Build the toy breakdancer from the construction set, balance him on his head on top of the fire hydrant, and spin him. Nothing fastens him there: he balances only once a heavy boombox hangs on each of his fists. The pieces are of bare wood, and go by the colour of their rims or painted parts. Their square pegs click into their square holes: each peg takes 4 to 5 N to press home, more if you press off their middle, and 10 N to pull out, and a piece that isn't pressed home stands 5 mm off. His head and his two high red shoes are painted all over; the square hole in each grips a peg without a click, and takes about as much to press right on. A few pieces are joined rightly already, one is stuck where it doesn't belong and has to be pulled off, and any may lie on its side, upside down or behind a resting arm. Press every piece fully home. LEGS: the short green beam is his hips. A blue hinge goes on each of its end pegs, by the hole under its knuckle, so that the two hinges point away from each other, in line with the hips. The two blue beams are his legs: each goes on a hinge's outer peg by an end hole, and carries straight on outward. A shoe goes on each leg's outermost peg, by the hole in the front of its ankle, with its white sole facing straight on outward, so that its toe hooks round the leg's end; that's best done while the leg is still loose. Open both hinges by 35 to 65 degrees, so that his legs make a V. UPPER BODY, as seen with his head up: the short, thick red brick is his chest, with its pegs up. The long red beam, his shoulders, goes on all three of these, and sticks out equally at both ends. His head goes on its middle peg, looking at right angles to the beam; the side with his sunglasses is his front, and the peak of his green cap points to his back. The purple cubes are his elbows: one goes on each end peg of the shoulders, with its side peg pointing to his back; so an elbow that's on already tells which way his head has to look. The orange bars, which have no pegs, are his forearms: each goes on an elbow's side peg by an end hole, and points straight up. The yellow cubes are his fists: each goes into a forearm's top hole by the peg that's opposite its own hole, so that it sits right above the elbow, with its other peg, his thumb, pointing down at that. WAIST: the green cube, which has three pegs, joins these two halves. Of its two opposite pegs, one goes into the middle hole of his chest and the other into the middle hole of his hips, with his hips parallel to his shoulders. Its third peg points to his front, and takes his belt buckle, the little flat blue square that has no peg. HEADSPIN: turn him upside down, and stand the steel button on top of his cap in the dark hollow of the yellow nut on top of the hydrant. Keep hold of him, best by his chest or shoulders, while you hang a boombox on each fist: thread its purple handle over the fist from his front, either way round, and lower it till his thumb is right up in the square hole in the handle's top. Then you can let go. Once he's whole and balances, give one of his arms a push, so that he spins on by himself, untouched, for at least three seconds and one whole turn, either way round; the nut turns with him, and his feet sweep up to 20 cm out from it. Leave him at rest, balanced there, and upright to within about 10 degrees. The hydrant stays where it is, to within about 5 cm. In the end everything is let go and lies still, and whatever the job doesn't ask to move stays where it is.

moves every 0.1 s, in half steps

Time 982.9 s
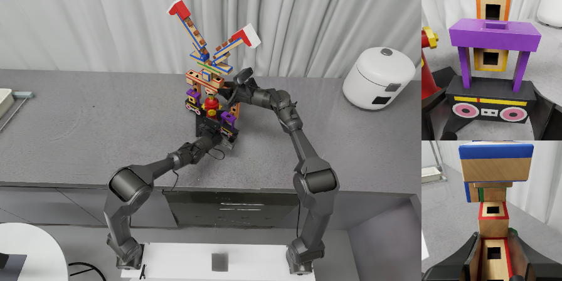C556 R510654410424528558562504579031 L520693394557538573580497440087

L499490501
L499488501
L497488503
L499488501
L499490501
L497490500
L497490500
L499490501
L499490501
L497490500
L496484501503500497490
L496478501506500497490
L494476503504498496490
L494472503506498494490
L496474504506498494490
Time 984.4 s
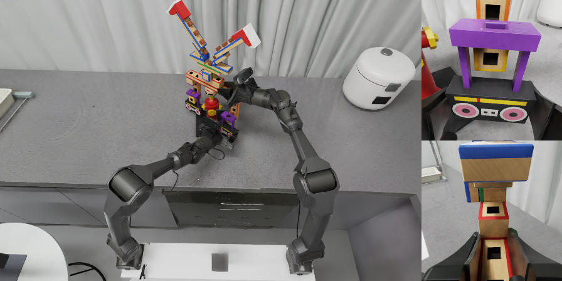C556 R510654410424528558562504579031 L520693394557538573580497440087

L496474504506498494490
L500474511506498494490
L504476516507498496490
L507478519507498496490
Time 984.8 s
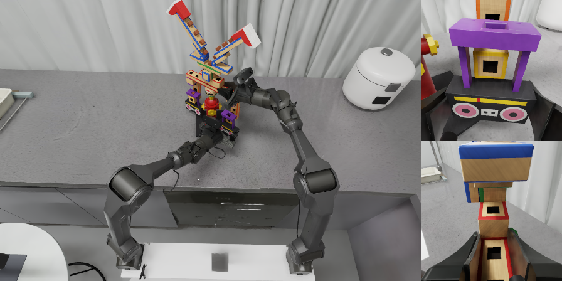C556 R510654410424528558562504579031 L521691395557536574580497440087

L508486520
L507492519
L507490516
L507488516
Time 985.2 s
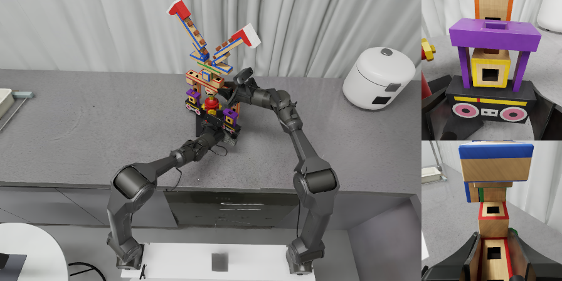C556 R510654410424528558562504579031 L523691398557536574580497440087

L504488513
L501490510
L497490506
L496490504
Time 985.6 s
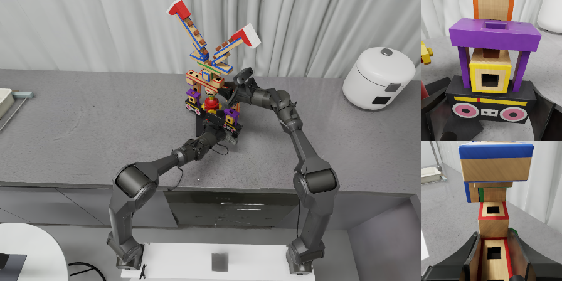C556 R510654410424528558562504579031 L524691399557535574580497440087

L497490503
L496488504
L496488504
L496488504
L496488504
L496488504
L496490504
L496490504
L496490504
L496488504
L496488504
L497488503
L497490500
L497490500
L496490501
L494490503
L496490501
L496490501
L496490501
L496490501
L496490501
L496490501
L496490501
L497490506503500497490
L497490508
L497490508
L498488507
L499494504
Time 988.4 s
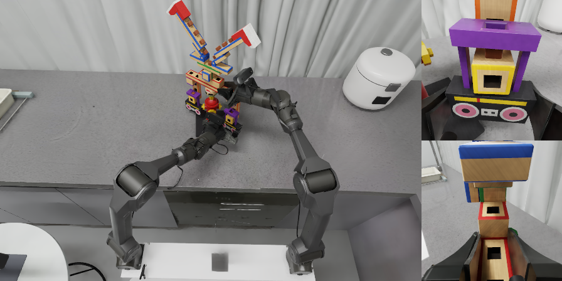C556 R510654410424528558562504579031 L524692399557535574580497440087

L499502501501498499490
L497508500500498500490
L497514500499498501490
R500502500 L496522499497500503490
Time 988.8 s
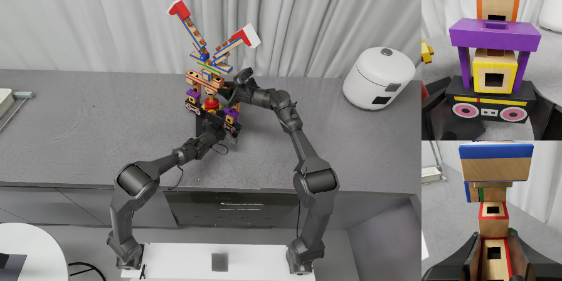C556 R510654410424528558562504579031 L524693400556536574580497440087

L496528496494500503490
R501502499 L496530496493500504490
R500504500 L494536494491500506490
R500504500 L494542494491500506490
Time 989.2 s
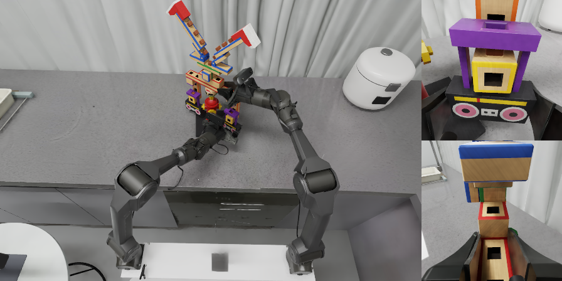C556 R510654410424528558561504579031 L524693400557535574580497440087

R500504500 L493546493490500507490
R501506499 L492548494489500508490
R500506500 L492554491489500508490
R500506500 L492558491487500510490
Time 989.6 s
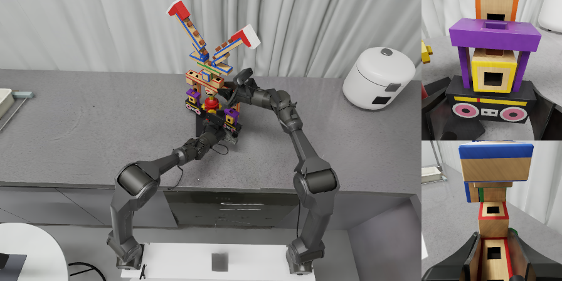C556 R510654410424527558561503579031 L524693400557535574580497440087

R500506500 L490558493487498510490
R500506500 L492556491487498510490
R500506500 L492556491487500510490
R500506500 L493556490486500508490
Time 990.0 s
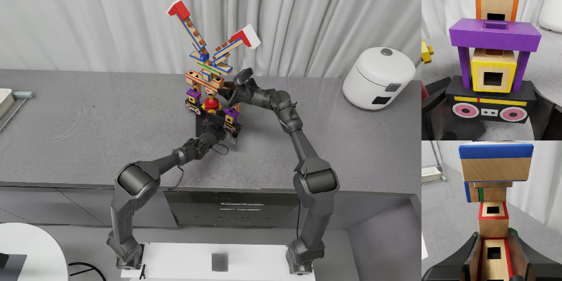C556 R510654410424527558561503579031 L524693400556535575580497440087

R500506500 L493556490486500508490
R500506500 L492556491487500510490
R500504500 L492556491487500510490
R500504500 L492556491487500510490
R500504500 L492556491487500510490
R500504500 L492556491487500510490
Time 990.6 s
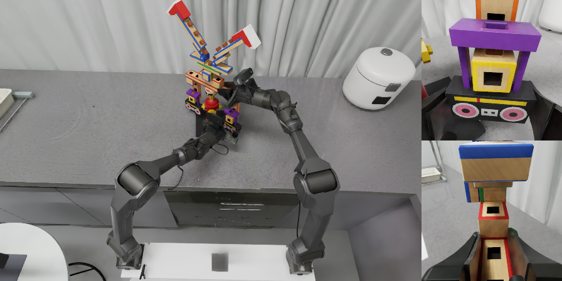C556 R510654410424527559562504579031 L524693400557535574580497440087

R500504500 L492556491487500510490
R500504500 L492550491489500508490
L492540491490500507490
L492538491490498507490
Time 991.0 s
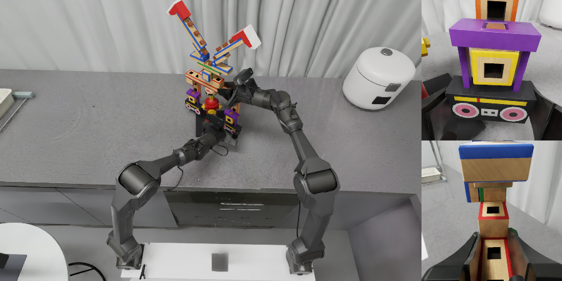C556 R510654410424527559562504579031 L524695400556537574580497440087

L490540493490498507490
L493538493490500507490
L493538493489500505490
L493538493489500505490
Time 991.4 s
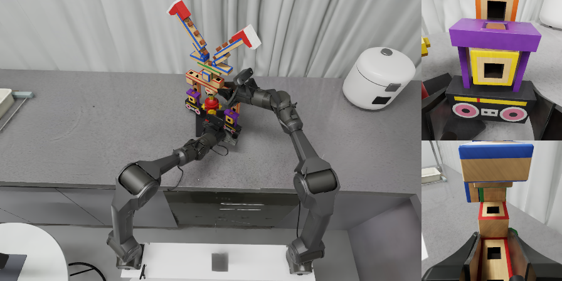C556 R510654410424527559562504579031 L524695400556537574580497440087

L492538491490500507490
L492538491490500507490
L492540491490500507490
L490540493490498507490
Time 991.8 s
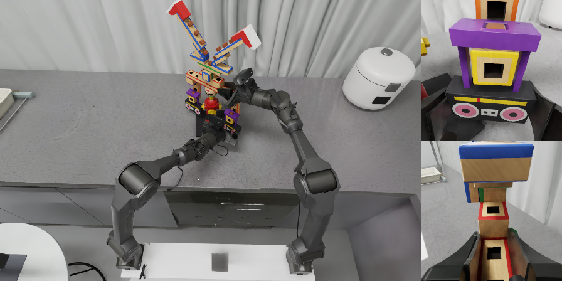C556 R510654410424527559562504579031 L524695400557537574580497440087

L490538493490498507490
L490538493490500507490
L493538493490500507490
L493540493490498507490
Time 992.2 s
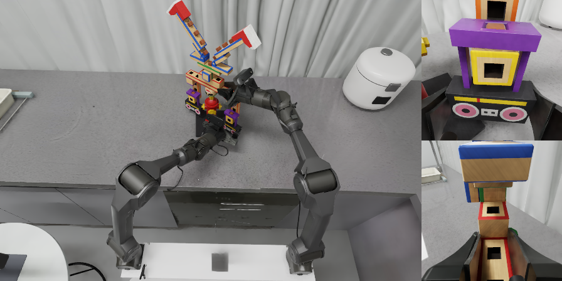C556 R510654410424527559562504579031 L524695400557537574580497440087

L492540491490498507490
L490538493490498507490
L493538493489500505490
L494538491489500505490
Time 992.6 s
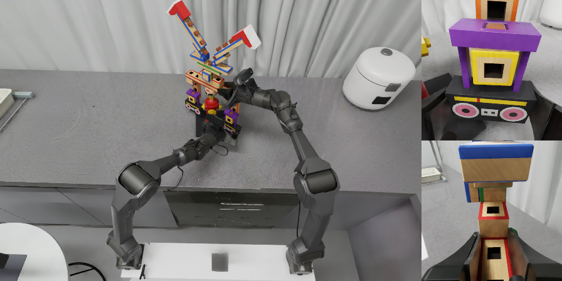C556 R510654410424527559562504579031 L524695400556537574580497440087

L493538493489500505514
L493538493490500507514
L490538493490498507512
L492532494493500507500
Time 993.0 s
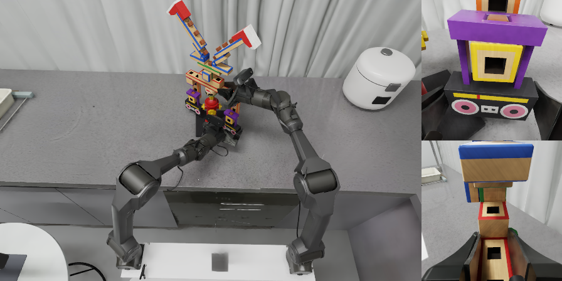C556 R510654410424527559562504579031 L524696400556538573580496440099

L492528494493500507500
L493528493494500506500
L493528493494500506500
L492526494494500506500
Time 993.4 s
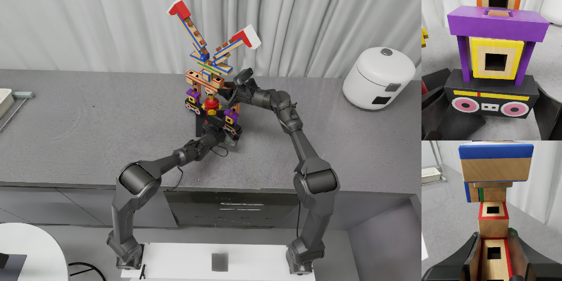C556 R510654410424527559562504579031 L524697400556539573580497440099

L493524496494500506500
L493524496494500506500
L493522496493500504500
L493524496493500504500
L494524494494500506500
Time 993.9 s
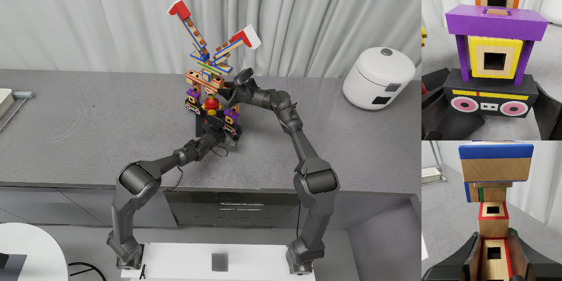C556 R510654410424527559562504579031 L524697399556539573580497440099

L494524494494498506500
L493522496494498506500
L493522496494498506500
L494524494494500506500
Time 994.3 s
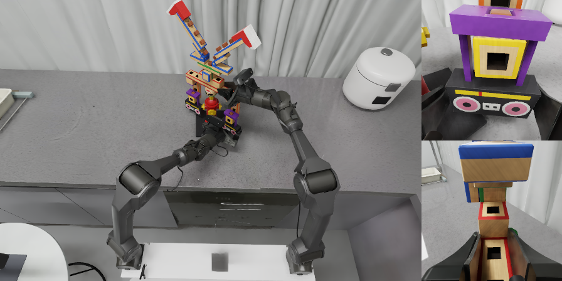C556 R510654410424527559562504579031 L523697400555539574581497441099

L494522494494500506500
L496522493493500504500
L496522493494500506500
L496522493494500506500
L496522493496502504500
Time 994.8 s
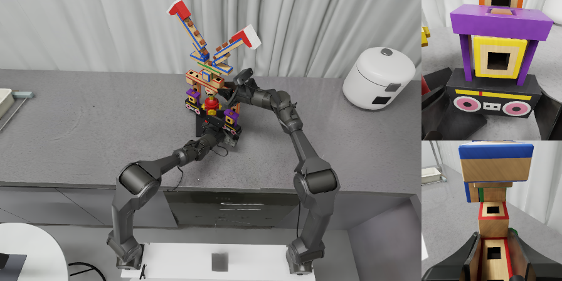C556 R510654410424527559562504579031 L523697400555539574581497441099

L496522493494502503500
L496522493494500503500
L494522494496500504500
L493522496494500506500
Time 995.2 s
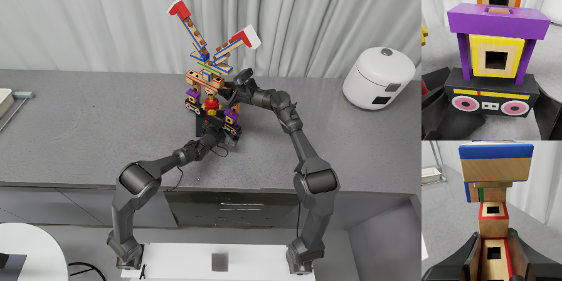C556 R510654410424527559562504579031 L523697399556539573580496440099

L493522496496500504500
L493522496496500504500
L493520496496500504500
L494520497496500504500
L496522496496500504500
L496520496496500504500
L493520496496500504500
L493520496496498504500
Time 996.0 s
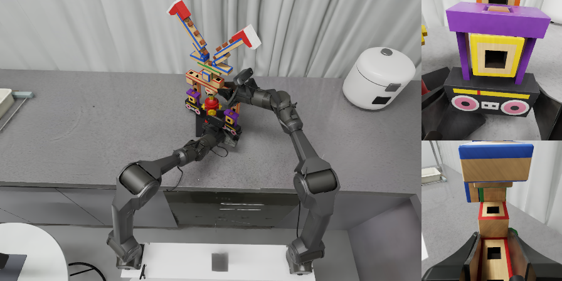C556 R510654410424527559562504579031 L523698399556539573580497440099

L493520496496498504500
R500498500 L489516488496500504500
R503496500 L485514481496500504500
R503492500 L477506470496500504500
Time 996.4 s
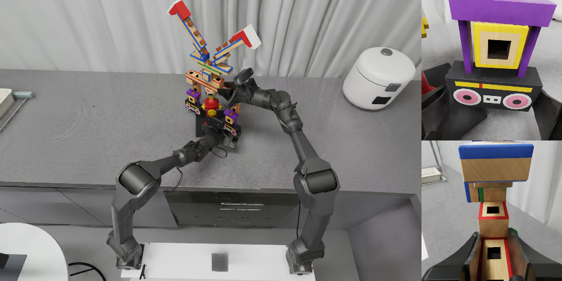C556 R510654410424527559562504579031 L522699398555541573581497441099

R504490501501500499490 L471492461
R504490501 L477490470
R506488500 L478492471
R506486500504500499490 L479496473
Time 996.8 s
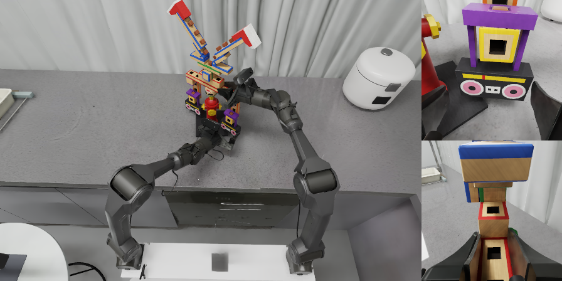C556 R511654410424528559562504578031 L519696394555541573581497441099

R506486500 L479500470
R506486500 L482502476
R506486500506502500540 L485504479
R506486500506502500540 L486506480
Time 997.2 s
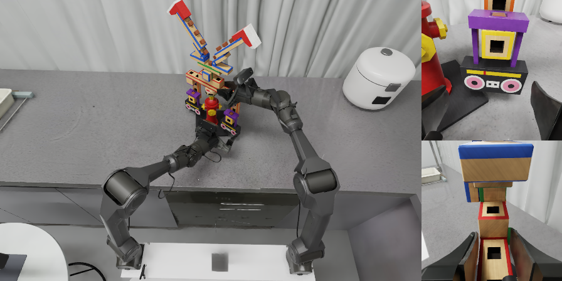C556 R511654410424528559562505578047 L516694391555540573581497441099

R506486500504502499540 L486506480
R506484500506502500527 L486506480
R507482502506502500512 L486508480
R506482500 L489512483
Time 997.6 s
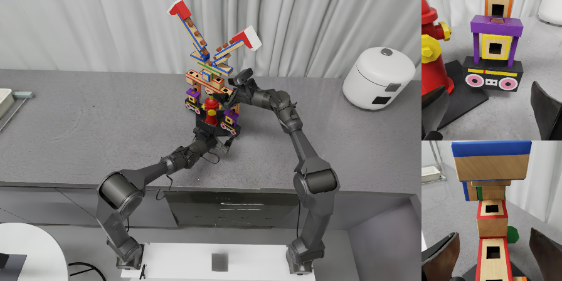C556 R511655410424528558562504578083 L515692389555540573581497441099

R506482500 L493516487
R506482500 L496518490
R506482500 L497518491
R506482500 L497518491
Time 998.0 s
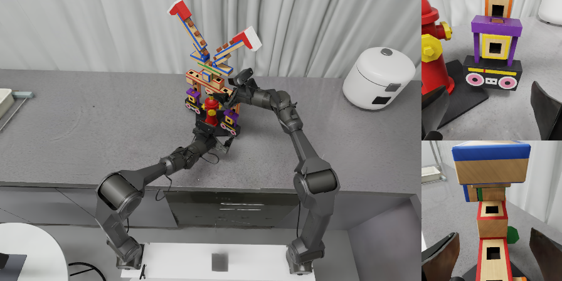C556 R511654410424528559562504578083 L515692389555540573581497441099

R504484501 L497516491
R506488503 L497516491
R504490504 L497518491
R504490504 L497518491
R504490504 L497518491
R504490504 L497516491
R504490504 L497516491
R504490504 L497518491
R503492503 L497518491
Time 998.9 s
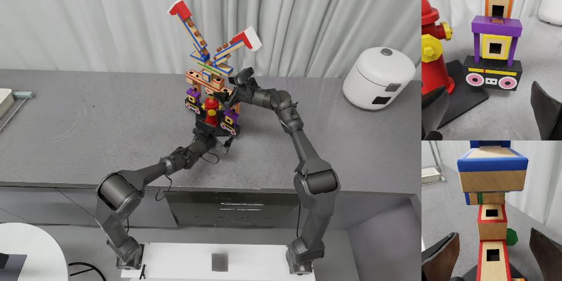C556 R511653410424527559562503578083 L514692389555540573581497441099

R504496501 L497518491
L497518491
L497518491
L497518491
L497518491
L497518491
L497518491
L497518491
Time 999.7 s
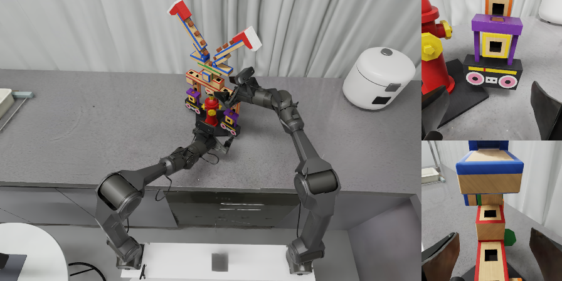C556 R511652410424527560562502578083 L514693389555540573581497441099

L499514493
L499512493
L499512493
L499512493
L500512494
R507498493 L500510494
R517494486 L500510494
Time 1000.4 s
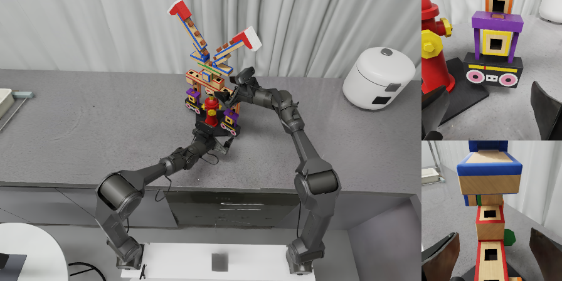C556 R512652410425526560563502578083 L514693389555540573581497441100

R533490474 L500508494
R543490464 L500508494
R530496468 L500508494
R525498468497494500500 L500508494
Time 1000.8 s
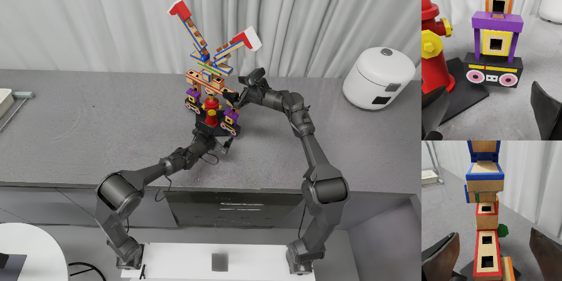C556 R519648406426525562564501577083 L514693389555541573581497441099

R522502471494494500500 L500510494
R523506472494494500500 L501508496
R519506476494496500500 L500506497
R510508482494496500500 L501504499
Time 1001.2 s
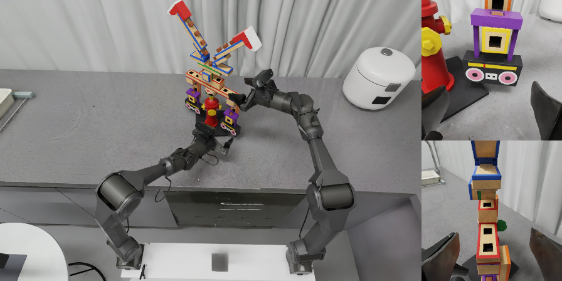C556 R524646402425525562564501577083 L514694388555541573581497441099

R507512485494496500500 L501504499
R506514486494494500500 L501504499
R506514486494494500500 L501504499
R506514489494494500500 L501504499
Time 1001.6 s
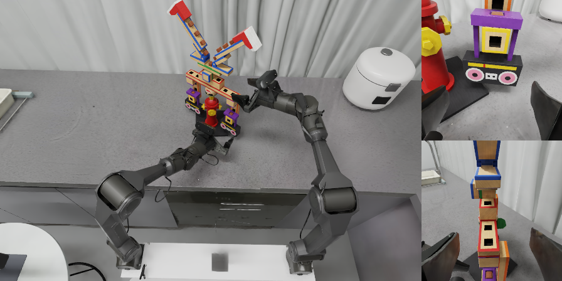C556 R526645400425525562564501577083 L514694388555541573581497441100

R504514487494496500500 L501504499
R502516490493496501500 L500504500
R497518494493496501500
R496518499493494501500
